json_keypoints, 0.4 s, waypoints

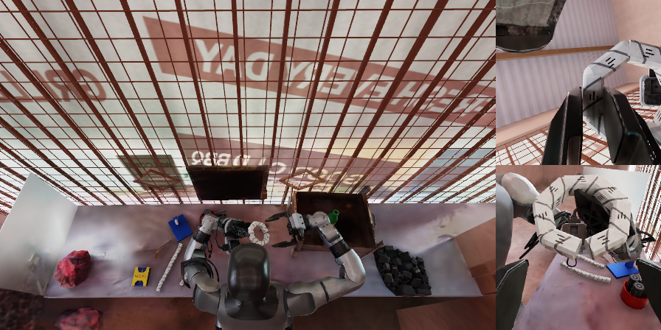R 206 -56 304, -26 96 -5, 96 26 6, 80. L 185 16 343, -44 -62 65, 26 -78 -57, 15. Camera -89 0 1191, 54 3 -84, 4 -100 -2
{"right": {"points": [236.6, -171.8, 309.6, 157.2, -69.1, 300.8, 253.9, -42.9, 306.4]}, "left": {"points": [237.0, 90.5, 265.3, 189.3, 2.1, 333.2, 180.3, 29.0, 353.0]}}

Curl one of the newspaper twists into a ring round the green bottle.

{"right": {"points": [228.6, -146.3, 324.1, 148.0, -44.2, 315.6, 246.0, -17.2, 321.2]}, "left": {"points": [237.0, 90.4, 265.3, 187.4, 7.7, 337.4, 182.2, 23.2, 348.9]}}
